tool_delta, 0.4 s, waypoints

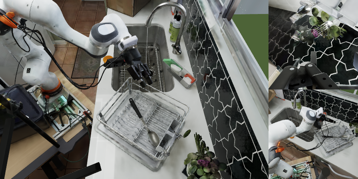R 55 601 444, 48 44 -76, 50 58 65, 58. Camera 1127, 0 82 57, 100 0 0

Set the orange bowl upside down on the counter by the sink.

R567561382482497422514
